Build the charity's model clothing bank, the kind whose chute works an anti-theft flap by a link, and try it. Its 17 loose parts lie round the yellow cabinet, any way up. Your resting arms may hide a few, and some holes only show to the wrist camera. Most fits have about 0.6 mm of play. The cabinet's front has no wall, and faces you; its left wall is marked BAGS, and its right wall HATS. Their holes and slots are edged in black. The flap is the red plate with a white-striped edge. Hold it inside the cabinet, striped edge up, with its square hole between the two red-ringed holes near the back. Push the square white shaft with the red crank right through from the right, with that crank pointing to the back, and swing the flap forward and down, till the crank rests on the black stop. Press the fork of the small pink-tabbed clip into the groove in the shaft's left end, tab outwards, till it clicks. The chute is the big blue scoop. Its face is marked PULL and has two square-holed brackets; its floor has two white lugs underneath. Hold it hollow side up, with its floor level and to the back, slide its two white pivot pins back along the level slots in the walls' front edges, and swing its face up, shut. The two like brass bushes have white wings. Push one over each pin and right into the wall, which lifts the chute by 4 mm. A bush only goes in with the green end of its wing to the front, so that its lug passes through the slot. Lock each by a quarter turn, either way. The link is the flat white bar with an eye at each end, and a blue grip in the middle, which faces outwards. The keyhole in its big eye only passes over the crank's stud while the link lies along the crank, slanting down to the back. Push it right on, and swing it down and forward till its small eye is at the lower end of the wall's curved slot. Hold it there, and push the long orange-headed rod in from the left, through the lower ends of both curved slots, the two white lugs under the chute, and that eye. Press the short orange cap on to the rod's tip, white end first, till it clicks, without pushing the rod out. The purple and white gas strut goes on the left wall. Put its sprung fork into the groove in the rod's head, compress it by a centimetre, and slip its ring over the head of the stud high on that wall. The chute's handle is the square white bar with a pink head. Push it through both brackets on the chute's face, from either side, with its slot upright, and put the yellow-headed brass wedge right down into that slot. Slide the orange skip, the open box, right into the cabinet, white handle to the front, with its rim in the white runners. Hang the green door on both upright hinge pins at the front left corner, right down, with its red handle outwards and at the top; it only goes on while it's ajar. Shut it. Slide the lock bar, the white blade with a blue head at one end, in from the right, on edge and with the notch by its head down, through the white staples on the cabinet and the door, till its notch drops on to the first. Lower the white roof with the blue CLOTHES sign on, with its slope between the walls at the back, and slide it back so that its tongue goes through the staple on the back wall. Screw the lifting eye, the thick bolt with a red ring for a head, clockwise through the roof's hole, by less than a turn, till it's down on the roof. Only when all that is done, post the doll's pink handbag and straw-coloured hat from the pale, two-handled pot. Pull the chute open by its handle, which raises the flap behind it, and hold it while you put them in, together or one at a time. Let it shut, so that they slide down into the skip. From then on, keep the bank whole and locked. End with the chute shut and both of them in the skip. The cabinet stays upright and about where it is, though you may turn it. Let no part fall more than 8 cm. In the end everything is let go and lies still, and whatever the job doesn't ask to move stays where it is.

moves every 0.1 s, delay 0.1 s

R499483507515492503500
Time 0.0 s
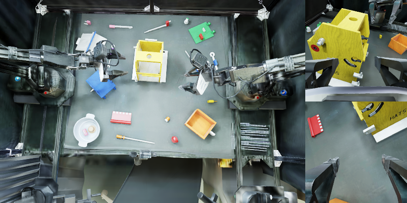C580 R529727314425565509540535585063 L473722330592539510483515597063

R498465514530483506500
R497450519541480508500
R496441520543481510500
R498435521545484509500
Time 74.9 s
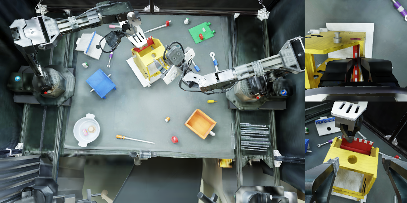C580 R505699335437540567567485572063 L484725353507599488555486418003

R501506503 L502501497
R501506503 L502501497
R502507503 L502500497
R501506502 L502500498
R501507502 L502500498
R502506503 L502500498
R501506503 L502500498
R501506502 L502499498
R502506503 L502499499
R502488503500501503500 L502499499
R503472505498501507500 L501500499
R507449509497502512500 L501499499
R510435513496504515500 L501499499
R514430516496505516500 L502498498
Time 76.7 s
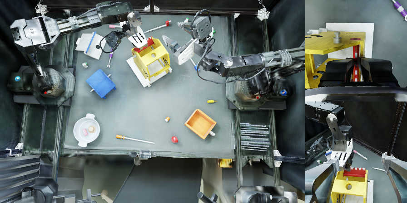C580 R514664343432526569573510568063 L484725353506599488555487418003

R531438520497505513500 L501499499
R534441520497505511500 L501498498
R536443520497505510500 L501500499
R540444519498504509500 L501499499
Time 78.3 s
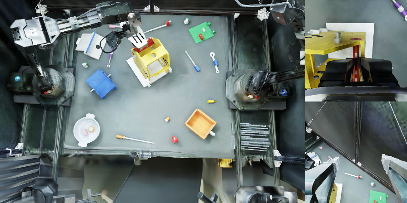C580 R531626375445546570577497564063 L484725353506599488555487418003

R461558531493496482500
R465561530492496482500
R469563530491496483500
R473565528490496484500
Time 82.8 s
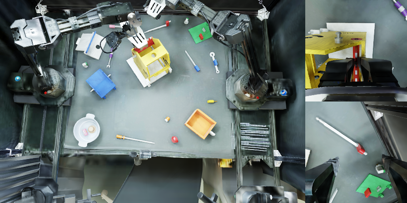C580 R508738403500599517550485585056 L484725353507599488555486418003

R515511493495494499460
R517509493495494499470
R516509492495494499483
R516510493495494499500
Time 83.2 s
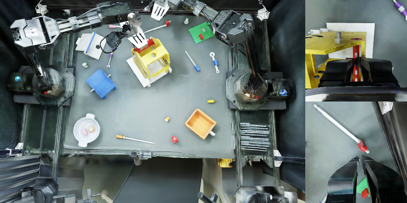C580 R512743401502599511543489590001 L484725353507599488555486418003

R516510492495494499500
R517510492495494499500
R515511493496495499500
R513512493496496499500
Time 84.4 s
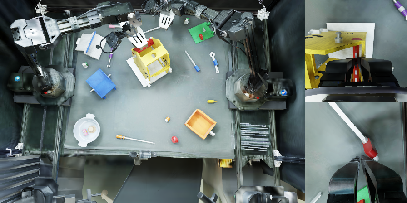C580 R520760399504600503532496595000 L484725353507599488555486418003

R497501511
R496500511
R496500511
R496500511
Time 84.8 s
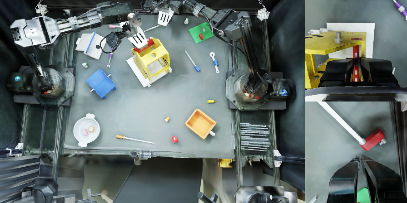C580 R518761403504600503532496595000 L484725353507599488555486418003

R497491506
R500481502
R501471497
R501462494
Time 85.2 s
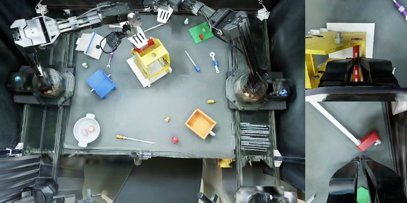C580 R518759404505600502532496595000 L484725353507599488555486418003

R501454494
R500453493
R499466495
R497480496
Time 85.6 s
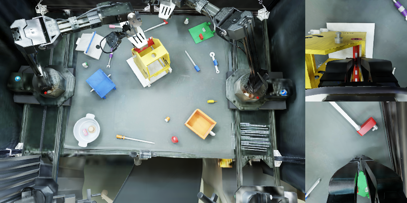C580 R520747403506600502533497594000 L484725353507599488555486418003

R497487498
R496490498
R496491498
R496490498
R496490498
R496490498
R497490499
R496491498
R497492498
R496490498
R497492497
R497491498
R496491498
R497491498
R496491497
R497492498
R496491498
R496491497
R497491498
R497491498
R496491498
R497490499
R496491498
R493501500499486511527
R491511503497472521527
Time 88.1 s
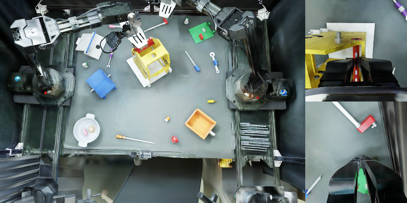C580 R519746403504600502530497595004 L484725353507599488555486418003

R489518505495465528519
R491518509495466530500
R490515506494467530500
R489514502494467529500
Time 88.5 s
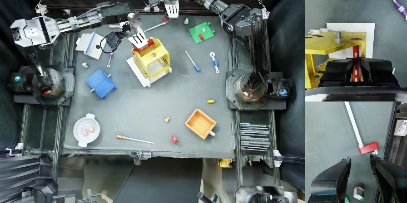C580 R515752405474596492483504599027 L484725353507599488555486418003

R493513498494480518500
R497508496495493508500
R497503495497499503500
R497501495
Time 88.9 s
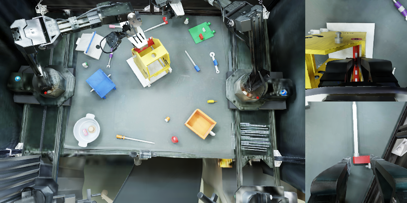C580 R513755406459589481461502592027 L484725353507599488555486418003

R498501496
R499502496
R499501496
R499501497
R499501496
R500502496
R500502496
R499501495
R499501496
R499502495
R499502495
R498502495
R499501495
R499502495
R499501496
R499501496
R500502496
R499502496
R499501496
R499501495
R499502495
R498504494
R497507494
R496508492
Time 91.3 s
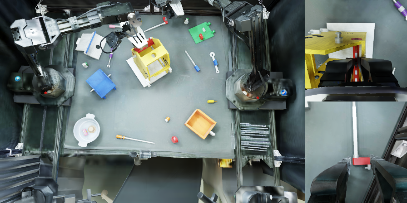C580 R513755406458589481461501592027 L484725353507599488555486418003

R496510491
R495510490
R495511489497499499500
R494511489497499500500
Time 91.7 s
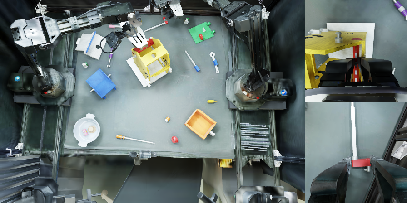C580 R512756406458589481461501592027 L484725353507599488555486418003

R494511489
R494508491
R494509490
R495511489
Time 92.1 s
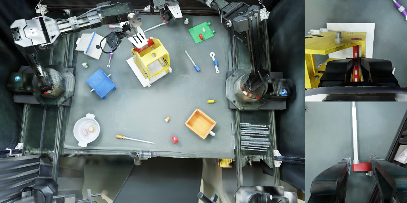C580 R511759405458588481461501592027 L484725353507599488555486418003

R495510489
R494509488
R495510488
R495510488497499499500
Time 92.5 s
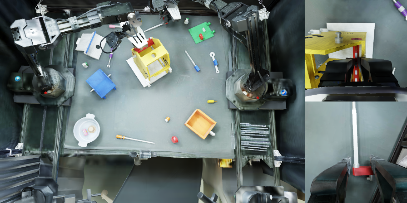C580 R509761405457588481461501592027 L484725353507599488555486418003

R495510489497499499500
R495510489
R495507491
R495505493
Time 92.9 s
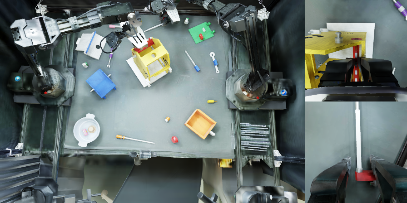C580 R509764403459589479460503592027 L484725353507599488555486418003

R495504493
R496505493
R496504495
R496505494
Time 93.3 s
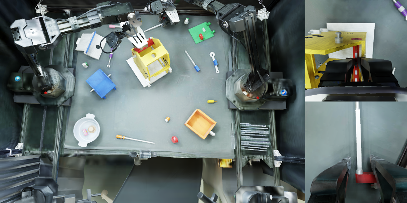C580 R509765403459589479460503592027 L484725353507599488555486418003

R497505494
R497505494
R496504493
R496505493
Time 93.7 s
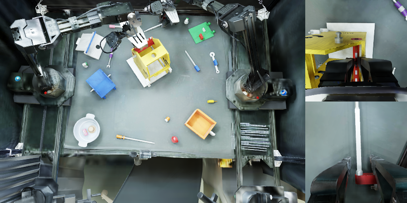C580 R509766403458589479461503592027 L484725353507599488555486418003

R497506492
R497504493
R498504493
R497504492
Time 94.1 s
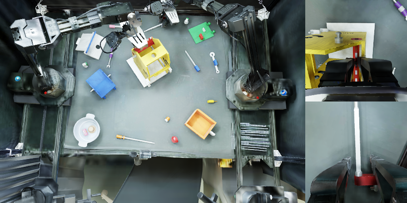C580 R508766403458588479461503592027 L484725353507599488555486418003

R497504492
R498505491
R498504492
R498504492
R497504492
R497504492
R498503493
R498504493
R499504493
R499504493
R499504493
R498504493
R498503493
R499504493
R500504494
R498501495499500500474
R497499496500500501474
R497499497500500501486
